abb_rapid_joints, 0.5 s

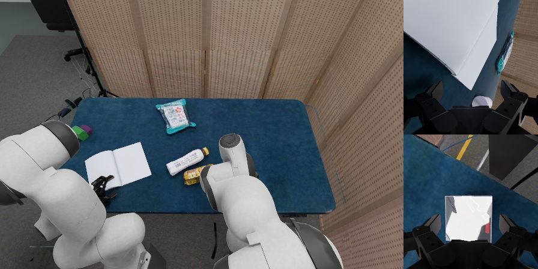R joints -15 -33 38 -172 10 137 114, 278 -212 133, -5 -25 -97, -51 84 -19, 85. L joints 21 13 36 -166 -90 109 26, 285 362 58, 75 -48 -45, 51 0 86, 85. Camera -140 -45 1110, 57 1 -82, 3 -100 1
T_ROB_R: MoveAbsJ [-14.6,-32.7,37.8,-171.5,9.5,137.2,114.2], vmax, fine, tool0;
T_ROB_R: g_MoveTo 85.0;
T_ROB_L: MoveAbsJ [20.9,13.2,36.2,-166.5,-90.2,109.2,25.7], vmax, fine, tool0;
T_ROB_L: g_MoveTo 84.9;

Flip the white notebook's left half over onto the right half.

T_ROB_L: MoveAbsJ [21.6,15.2,35.4,-165.9,-91.4,108.2,27.0], vmax, fine, tool0;
